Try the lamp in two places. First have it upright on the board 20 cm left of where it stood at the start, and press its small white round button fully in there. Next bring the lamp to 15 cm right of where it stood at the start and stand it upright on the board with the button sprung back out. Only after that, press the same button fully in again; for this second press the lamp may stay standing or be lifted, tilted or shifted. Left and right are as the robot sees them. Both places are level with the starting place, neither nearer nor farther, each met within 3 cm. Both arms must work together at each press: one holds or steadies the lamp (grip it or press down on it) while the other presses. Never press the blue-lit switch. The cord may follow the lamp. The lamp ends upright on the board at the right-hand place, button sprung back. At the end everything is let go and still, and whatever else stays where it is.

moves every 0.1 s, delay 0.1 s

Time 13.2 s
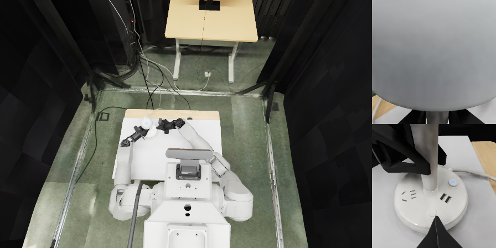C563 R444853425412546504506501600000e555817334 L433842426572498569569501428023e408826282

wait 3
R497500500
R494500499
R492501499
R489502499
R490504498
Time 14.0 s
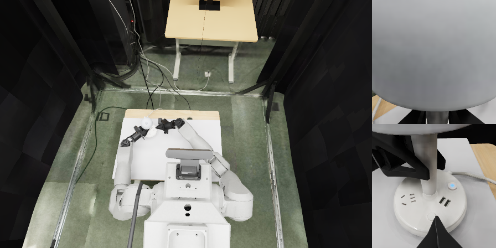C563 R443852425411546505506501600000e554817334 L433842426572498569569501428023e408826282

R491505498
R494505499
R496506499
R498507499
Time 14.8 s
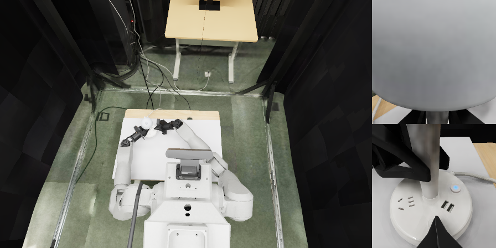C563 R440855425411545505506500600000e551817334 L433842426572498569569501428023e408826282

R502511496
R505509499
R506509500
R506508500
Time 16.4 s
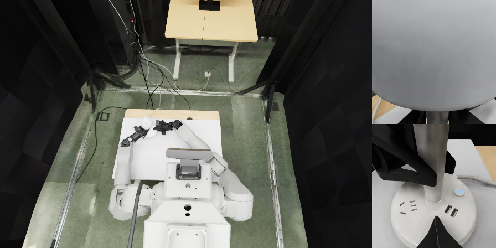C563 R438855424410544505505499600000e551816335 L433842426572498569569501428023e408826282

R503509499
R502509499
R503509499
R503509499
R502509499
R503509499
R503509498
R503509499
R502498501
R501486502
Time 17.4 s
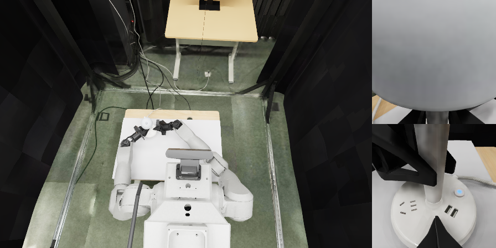C563 R438855424410543505505499600000e552816335 L433842426572498569569501428023e408826282

R506473502500501498500 L500496500
R508461502 L500491500
R524466500502501502500 L504481500
R537476500502503503500 L509474500500501500490
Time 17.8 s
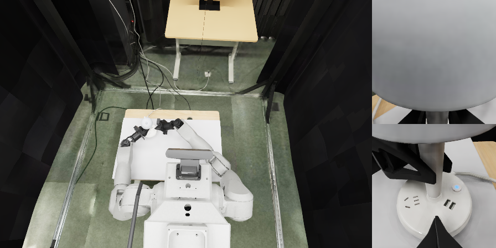C563 R442852423413548505506501600000e555817335 L433842426572499569569501428023e408826282

R557490498501505502500 L526477500502503500490
R569500497500505501500 L540481502503503500490
R572499496500505501500 L555483504504503499490
R570495497500505501500 L566483503504505498490
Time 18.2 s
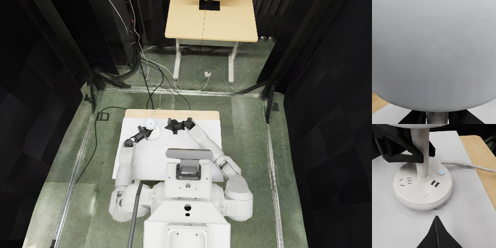C563 R466848423413547512514500599000e574820327 L443841424574504567568499426023e410826279

R566491496501505502500 L570484503504505498490
R565492496501504502500 L566483505504504498490
R566494495501504502500 L565483505503504498490
R567494495501505502500e539497472 L564483505503504498490
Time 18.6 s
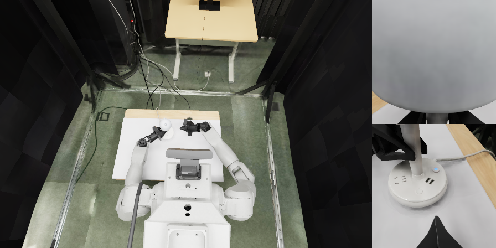C563 R491848422414548518521501598000e591820318 L468842422578504562562499422023e418829280

R567493496501505502500e536495472 L564484505503504498490
R565495494501504502500 L566483505504504498490
R559495495501504501500 L567483505504504497490
R555494495501503501500 L566483505503504497490
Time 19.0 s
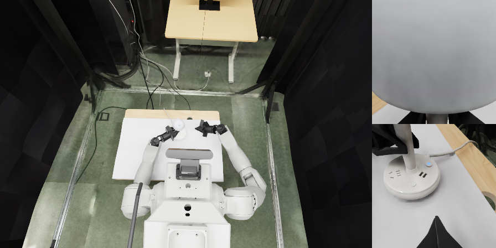C563 R520847422416547526530500596000e606818307 L492842422582504558558499418023e428832283

R535493496501502502500 L557487506503503498490
R520492498 L550489506503503497490
R499495499 L533499506503501497490
R485497500502499503500 L519507506503500498490
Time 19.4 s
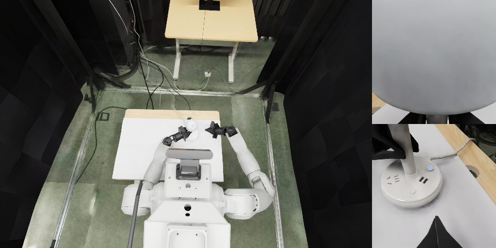C563 R540849420418549530535500594000e615814300 L519842420585502552552499415023e439833288

R478501500501499503500 L506508505
R476502500501499503500 L500505504
R480499501502499503500 L497503503
R484495502502499503500 L497502503
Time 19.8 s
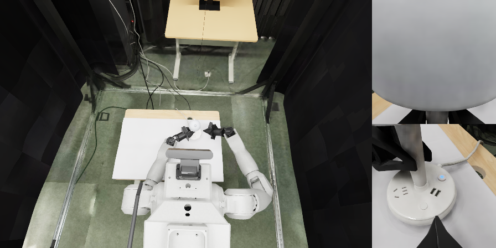C563 R537851419418549529534501594000e614815300 L522842421586498552552501414023e443833290

R488492502502499502500 L498499504
R490491503 L498499503
R491490503502499502500 L498499503
R491490502502499503500 L497500503
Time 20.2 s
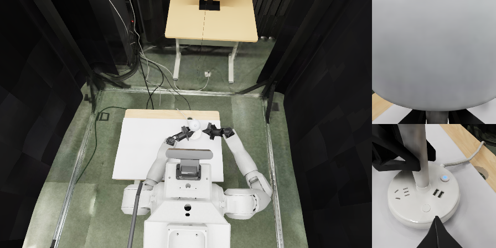C563 R535853419418548529534501594000e613816300 L522842422586498552552501414023e443833290

R491491502502499503500 L498500503
R491491502 L499500502
R492492502 L499500502
R495494502
R498496501
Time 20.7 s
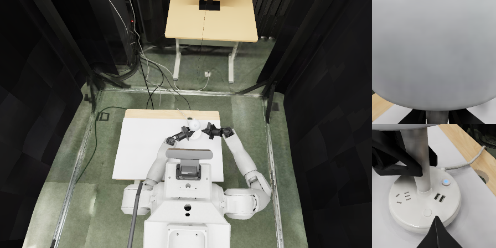C563 R534852419417547529534501594000e612816300 L522842422586498552552501414023e443833290

R499498500
hold
hold
hold
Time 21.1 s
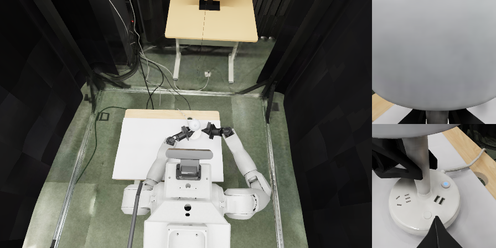C563 R533851420416546529533500594000e612816301 L522842422585498552552501415023e443833290

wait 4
R497501499
R493501499
R489502498
R487504497
R489505497
R492506499
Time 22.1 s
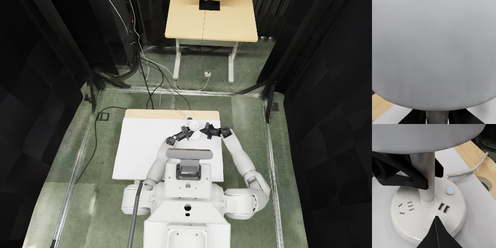C563 R529851419416545530533500594000e610817301 L522842422585498552552501415023e443833291

R495506499
R497506499
R499508500
R501511500
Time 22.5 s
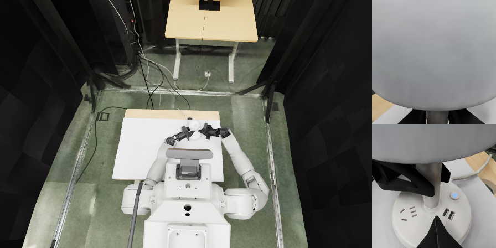C563 R527852419416545529533500594000e609818301 L522842422585498552552501415023e443833291

R502514499
R502513498
R502512497
R502512496
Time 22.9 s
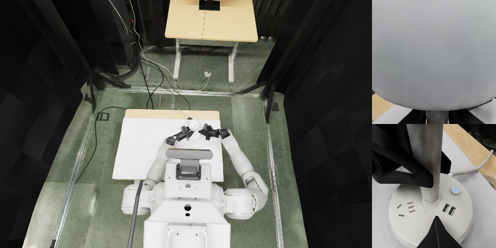C563 R527855419416545530533499594000e608818301 L522842422585498552552501415023e443833291

R502510497
R501509497
R501509497
R502509497
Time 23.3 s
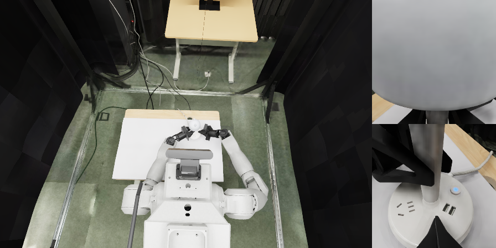C563 R527855419415544530533498594000e608818300 L522842422585498552552501415023e443833291

R501509497
R501509497
R501508497
R502507497
R500498499
R499490501
R502478500 L500500499500500500540
R505467500 L500501499500500500540
R514469497 L495499496500501500540
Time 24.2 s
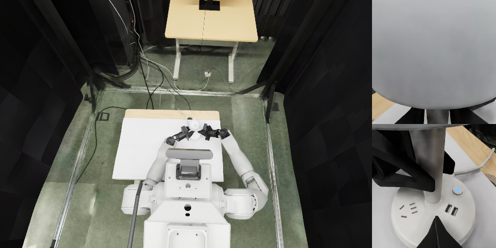C563 R526853418416547529533501594000e609818300 L522843423585499552552501415037e442833290

R524478496 L490495492501501499523
R533487493 L476497483501501499508
R535491490 L465497476
R532490490 L459496471
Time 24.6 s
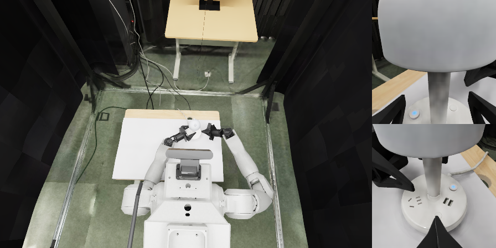C563 R535847415416547529533501594000e615815297 L516844420585500552552501415069e439833287

R528488492 L459493470
R520489495 L471489476
R513491496 L482487484
R505492499 L494491492
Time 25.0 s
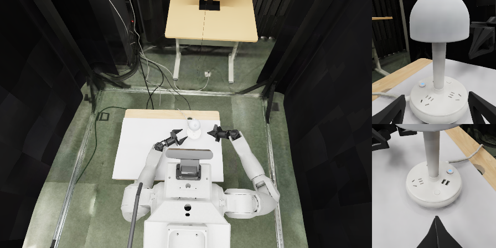C563 R544846412417547529534501594000e621812293 L502843411585500553553501415069e429832277

R501492500 L500492496
R500492501 L503493498
R499492501 L503495498
R500492501 L503495498
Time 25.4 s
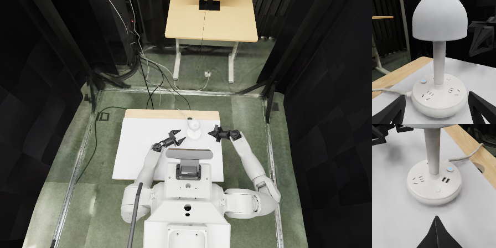C563 R545846412417547529533501594000e622812292 L499842410585501553553501415069e427832275

R500494501 L503495498
R501496501 L502496499
R501497501 L501498500
hold
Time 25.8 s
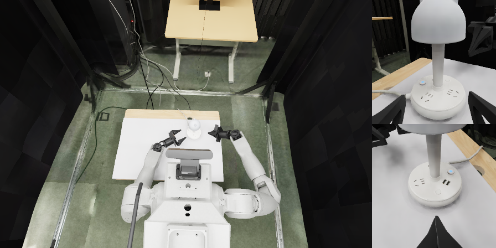C563 R545845411416546529533501594000e622811292 L499841409585500553553501415069e427832275

hold
hold
hold
hold
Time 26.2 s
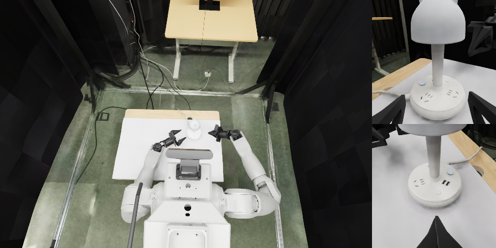C563 R545844411416546529533501594000e622811292 L499841409585500553553501415069e427832275

hold
hold
hold
hold
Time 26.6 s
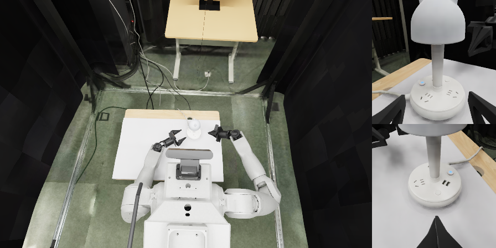C563 R545844411416546529533501594000e622811292 L499841409585500552552501415069e427832275

hold
hold
hold
hold
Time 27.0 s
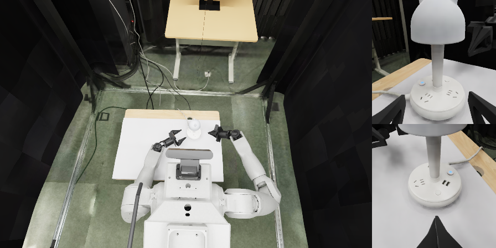C563 R545844411416546529533501594000e622811292 L499841409585500552552501415069e427832275

done
